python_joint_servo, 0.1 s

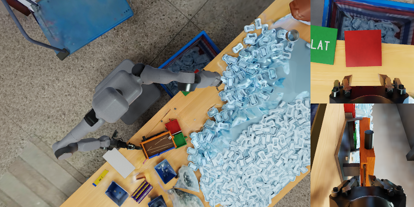R joints -74 13 -18 112 -39 -10 47, 393 -195 63, 82 57 0, 0 0 100, 19. L joints 104 65 4 -95 40 -25 -30, 356 525 48, 1 0 -100, -9 100 0, 60. Camera 153 167 2011, 3 -2 -100, 69 72 1
right.servo_j([-1.285, 0.222, -0.310, 1.948, -0.673, -0.169, 0.812])
right.gripper.move(0.019)
left.servo_j([1.809, 1.130, 0.069, -1.656, 0.692, -0.428, -0.519])
left.gripper.move(0.060)

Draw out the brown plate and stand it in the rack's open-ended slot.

right.servo_j([-1.281, 0.232, -0.308, 1.942, -0.678, -0.168, 0.812])
right.gripper.move(0.000)
